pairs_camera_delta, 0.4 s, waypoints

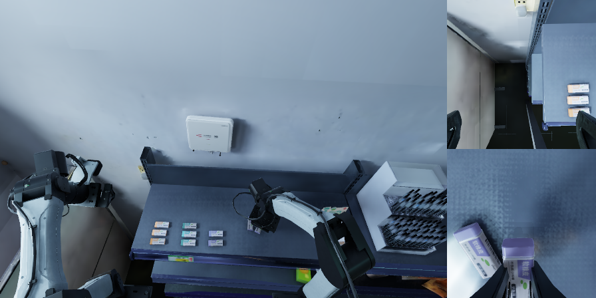R 144 303 880, -6 62 78, 88 41 -25, 19. L -403 143 711, 0 22 98, 100 7 -2, 98. Camera 887, 3 -67 -75

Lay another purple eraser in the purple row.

R: position x=-34 y=-41 z=-21 rotation rx=+3.7 ry=-16.3 rz=-20.3 grip=-13 | L: position x=+0 y=+0 z=+0 rotation rx=-0.4 ry=-0.3 rz=+0.7 grip=+1
